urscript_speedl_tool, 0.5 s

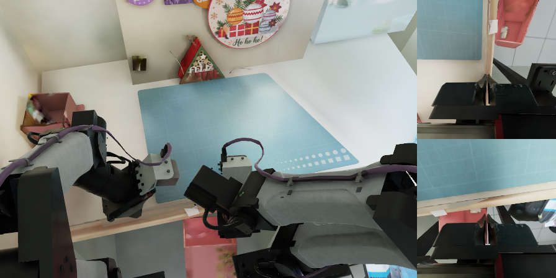R 64 746 249, -2 92 38, 100 -1 8, 3. L -131 693 262, 52 86 3, 27 -13 -95, 2. Camera 706, 1 85 53, 100 -2 0

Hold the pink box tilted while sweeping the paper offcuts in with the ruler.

speedl(in_tool([-0.001, -0.001, 0.000, 0.00, 0.00, 0.00]), a=5) # right
rq_move(255) # right
speedl(in_tool([0.000, -0.002, -0.001, 0.00, 0.00, 0.00]), a=5) # left
rq_move(255) # left
